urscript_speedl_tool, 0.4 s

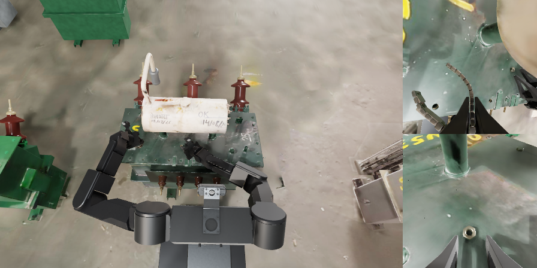R -78 1236 576, -63 53 57, 70 7 72, 30. L -311 1135 555, 42 85 31, 86 -49 17, 6. Camera 1251, 2 88 47, 100 -2 0

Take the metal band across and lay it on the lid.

speedl(in_tool([-0.001, 0.000, 0.008, 0.00, 0.00, 0.00]), a=5) # right
rq_move(178) # right
speedl(in_tool([0.113, -0.069, 0.048, 0.48, 0.45, 0.51]), a=5) # left
rq_move(255) # left
